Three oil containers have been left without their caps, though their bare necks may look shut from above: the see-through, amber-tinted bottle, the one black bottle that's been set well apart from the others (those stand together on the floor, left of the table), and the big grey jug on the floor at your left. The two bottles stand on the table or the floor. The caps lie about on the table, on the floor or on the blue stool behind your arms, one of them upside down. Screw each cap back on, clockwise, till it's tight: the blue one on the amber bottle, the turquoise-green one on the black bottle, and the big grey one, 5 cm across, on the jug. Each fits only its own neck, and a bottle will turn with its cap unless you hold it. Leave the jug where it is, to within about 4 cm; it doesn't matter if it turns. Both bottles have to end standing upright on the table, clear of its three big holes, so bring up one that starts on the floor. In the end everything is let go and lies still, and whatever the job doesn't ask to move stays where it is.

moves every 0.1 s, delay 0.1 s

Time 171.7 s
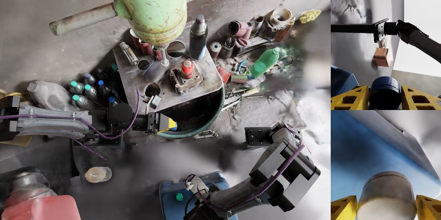C573 R524722222506600502567495574056 L493668284596528497528404495029

R480504485497501510490 L510459488496498480490
R481504486497500509490 L509461486496499481490
R482504487497500508490 L508467490496499484490
R482502486496500509490 L507468493496498485490
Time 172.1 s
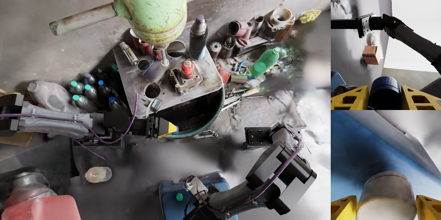C573 R523724221505600503568495573056 L494662279598517495517402496029

R481500485496500509490 L506469494496498486490
R481500485496500509490 L506471492496499486490
R482500486496500509490 L505472493496499487490
R482501486496500509490 L505473493496499487490
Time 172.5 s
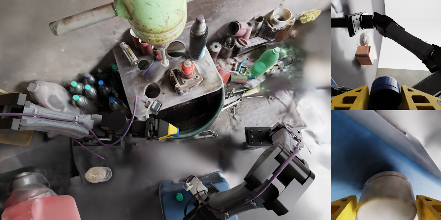C573 R523725221504600503568495573056 L495659277599511495511401497029

R483500486496499509490 L504472492496499487490
R484500487496499508490 L505473493497499488490
R484500488497499508490 L504476496497499489490
R485500488497499508490 L504478498497499490490
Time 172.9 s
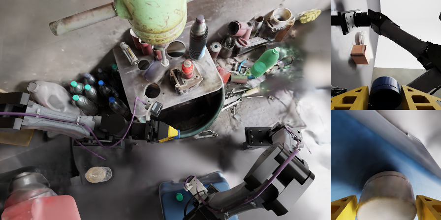C573 R523725220503600502568496573056 L496657275600507495507400498029

R485500488497499508490 L503479498497499491490
R485500488497499508490 L503480498497499492490
R486500489497500507490 L503481498497499492490
R489499491497500505490 L503482498498499493490
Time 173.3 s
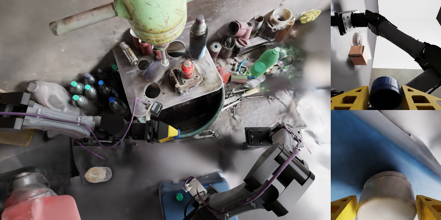C573 R521725219501600501568499574056 L496656275600505495505400498029

R491499494498500504490 L503484499498500494490
R494498496 L502486500499500495490
R498499498 L502489500499500496490
L502492500
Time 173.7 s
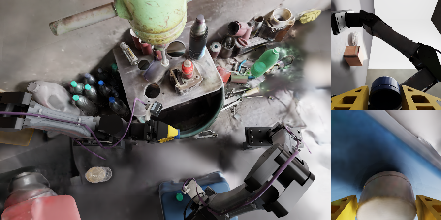C573 R519725217496600499567503574056 L496654275600501496501400500029

L502494500
L502496500
L501498500
hold
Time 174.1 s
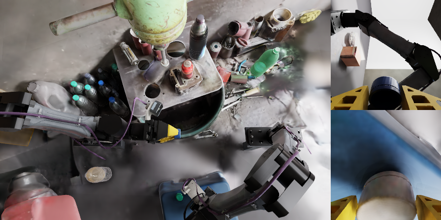C573 R519725217496600499567503574056 L496652275600499496499400500029

hold
hold
R501500501500500499521
R501500501500500499521
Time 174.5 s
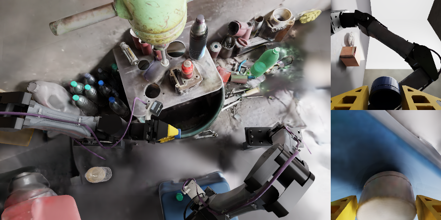C573 R519725217496600499567503574059 L497652275600499496499400500029

R500500501500500499514
R501500500
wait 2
R501492501
R501485502
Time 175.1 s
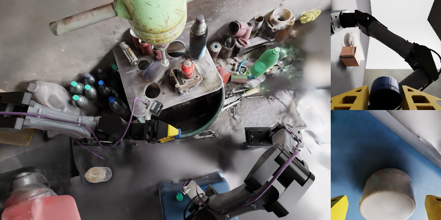C573 R519725217496600499567503574075 L497652275600499496499400500029

R500474507501499502500
R498465511501497506500
R493457519502494512500
R490454528504492517500
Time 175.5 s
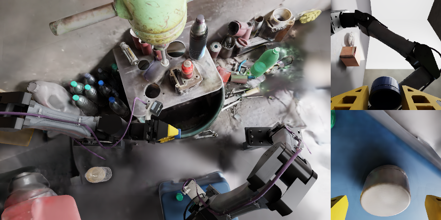C573 R518721218495600500567504574075 L497652275600499496499400500029

R489460537507490520493
R485465542508489523493
R480466542508488526493
R476463540507488529500
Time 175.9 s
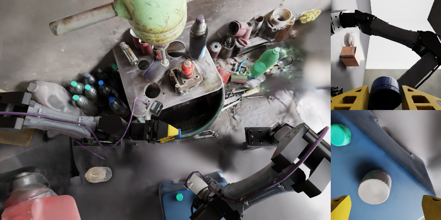C573 R518711225482598502560509580069 L497652275600499496499400500029

R474460536507488530495
R472458534508488531500
R473456533509489532495
R475456533509489532500
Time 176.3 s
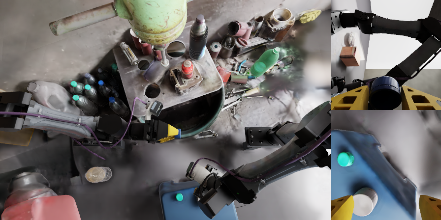C573 R514702238458590506546516587062 L497652275600499496499400500029

R477454533509490532495
R477451533510491533500
R478448531510492533495
R480447531510493533500
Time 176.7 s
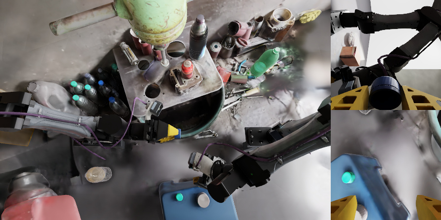C573 R511693248437577506532519593056 L497652275600499496499400500029

R483445530511493534500
R486443530511494534500
R488441529511494534500
R489439528511494535500
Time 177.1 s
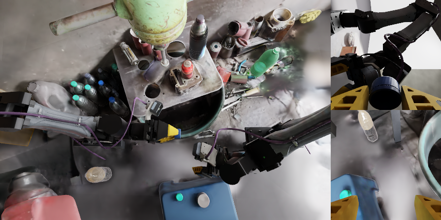C573 R509682257419559507520517597054 L497652275600499496499400500029

R493438527512494535500
R496438524512494534500
R499437520512493534500
R501436518512492534500
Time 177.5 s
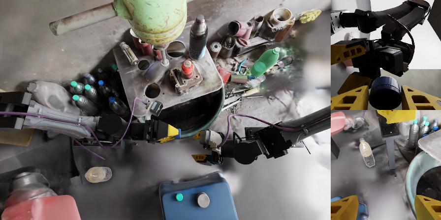C573 R507671267407536510514510598054 L497652275600499496499400500029

R504439515512492533500
R507440512513491532500
R506451503509492526500
R505461497506493520500
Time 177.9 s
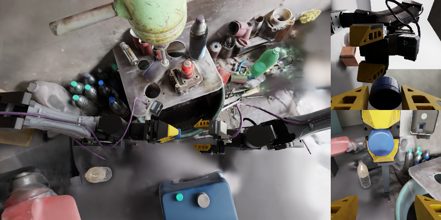C573 R508660275402515510510503599054 L497652275600499496499400500029

R503470493504494515500
R504475495502495513500
R504477496501496512500
R504478497501496512500
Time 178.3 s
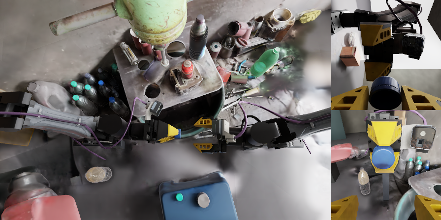C573 R508657274401509507507500600054 L497652275600499496499400500029

R504480498501497511500
R503483499500498509500
R501486500500499507500
R500490500499500504500
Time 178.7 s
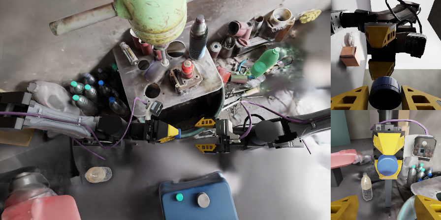C573 R509654273400502504504499600054 L497652275600499496499400500029

R500495501
hold
hold
hold
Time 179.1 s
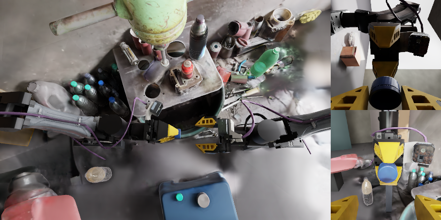C573 R509652273400499503503500600054 L497652275600499496499400500029

hold
R494500501
R488500502
R480498502
R475493501
R479486499499499504500
